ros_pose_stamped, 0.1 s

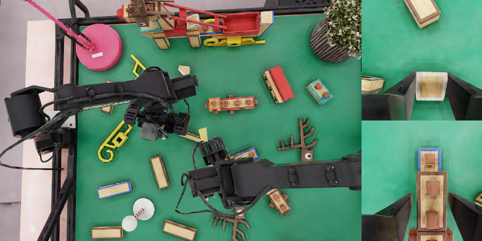R -90 -16 42, -10 26 -96, 92 40 2, 43. L 22 151 22, -49 10 -86, 20 98 0, 31. Camera 13 -20 822, 5 13 -99, 0 -99 -13
right_pose: {position: {x: -0.0903, y: -0.0156, z: 0.0422}, orientation: {x: -0.543, y: -0.828, z: -0.083, w: 0.113}}
right_gripper: {position: 0.0432}
left_pose: {position: {x: 0.0216, y: 0.1507, z: 0.0216}, orientation: {x: -0.097, y: -0.961, z: -0.025, w: 0.259}}
left_gripper: {position: 0.0310}

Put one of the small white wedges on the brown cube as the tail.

right_pose: {position: {x: -0.0903, y: -0.0156, z: 0.0422}, orientation: {x: -0.544, y: -0.828, z: -0.082, w: 0.112}}
right_gripper: {position: 0.0444}
left_pose: {position: {x: 0.0216, y: 0.1507, z: 0.0216}, orientation: {x: -0.097, y: -0.961, z: -0.024, w: 0.259}}
left_gripper: {position: 0.0163}
